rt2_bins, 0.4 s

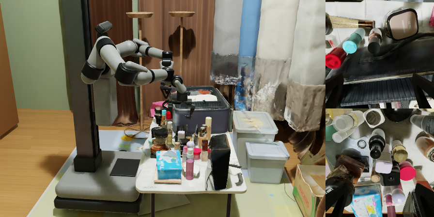R 415 -127 191, -3 -6 -100, 100 4 -3, 89. L 309 188 210, 0 1 -100, -3 100 1, 90. Camera 494 -1752 829, -10 93 -34, 99 11 0

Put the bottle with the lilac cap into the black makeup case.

0 124 123 125 117 125 126 3 128 128 128 128 128 128 1
